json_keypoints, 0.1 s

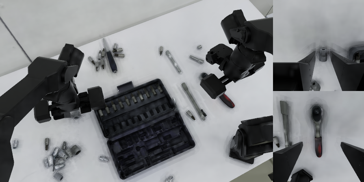R 181 -358 45, -3 0 -100, 14 -99 0, 86. L 302 82 15, -1 1 -100, -18 -98 -1, 31. Camera -5 26 703, 39 -18 -90, -43 -90 0
{"right": {"points": [184.2, -357.9, 165.0, 173.8, -305.5, 45.2, 188.4, -410.5, 44.9]}, "left": {"points": [303.7, 80.4, 134.7, 297.5, 56.8, 14.4, 306.7, 107.5, 15.0]}}

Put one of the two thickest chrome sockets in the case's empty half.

{"right": {"points": [184.2, -357.7, 165.0, 173.7, -305.6, 45.1, 188.4, -410.5, 45.0]}, "left": {"points": [303.0, 80.7, 129.8, 296.7, 57.0, 9.5, 305.9, 108.1, 10.2]}}
